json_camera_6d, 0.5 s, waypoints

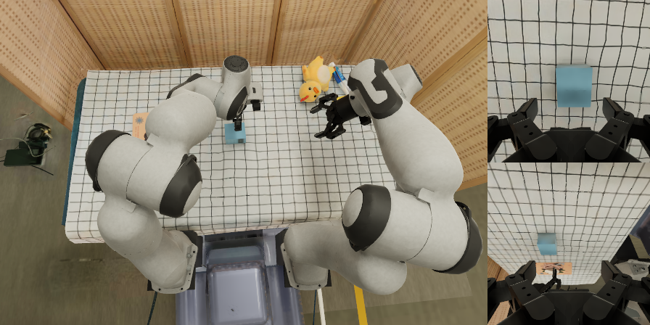R 244 -133 1005, -65 30 70, 9 94 -32, 85. L -28 -170 1131, -2 33 94, 9 94 -33, 85. Camera 1170, 1 -32 -95
{"right": {"position": [0.244, -0.133, 1.005], "rotation": [0.753, 0.142, 0.642, 0.092, 0.944, -0.317], "gripper": 0.085}, "left": {"position": [-0.028, -0.170, 1.131], "rotation": [0.996, -0.079, 0.050, 0.091, 0.940, -0.328], "gripper": 0.085}}

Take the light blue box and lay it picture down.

{"right": {"position": [0.244, -0.133, 1.005], "rotation": [0.750, 0.142, 0.646, 0.095, 0.943, -0.318], "gripper": 0.085}, "left": {"position": [-0.019, -0.172, 1.123], "rotation": [0.995, -0.090, 0.043, 0.099, 0.945, -0.310], "gripper": 0.085}}
